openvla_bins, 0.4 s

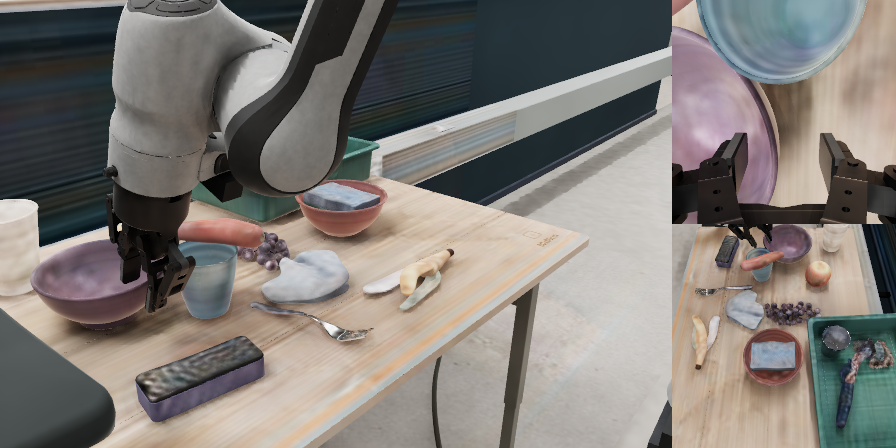R -218 67 695, -26 77 59, 69 57 -45, 44. Camera 409, 0 -92 -40

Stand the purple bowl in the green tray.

127 129 128 128 128 128 13
